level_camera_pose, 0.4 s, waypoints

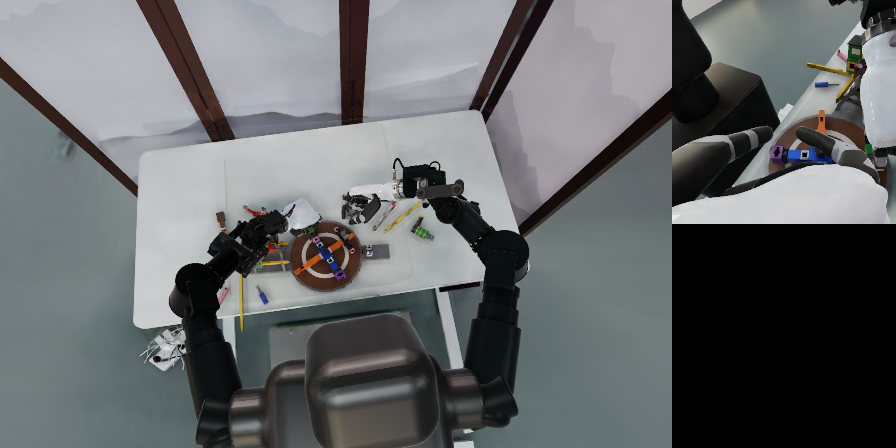R 14 1015 401, -58 43 -69, -67 24 71, 18, tips -29 133 182, -35 168 191, -34 130 137, -57 133 135, -75 133 133. L -93 1176 434, 16 96 -21, 83 -2 56, 16, tips 46 131 180, 53 164 188, 48 129 136, 70 130 131, 89 132 128. Camera 1244, -1 93 36, 100 2 0
R503754350442543431433524571018t500500500i500500500m500500500r500500500l500500500 L477794359516596479583498556016t500500500i500500500m500500500r500500500l500500500

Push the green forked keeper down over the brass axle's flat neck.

R503754350442543431433524571022t500501500i500499500 L477795359516597479583498556000
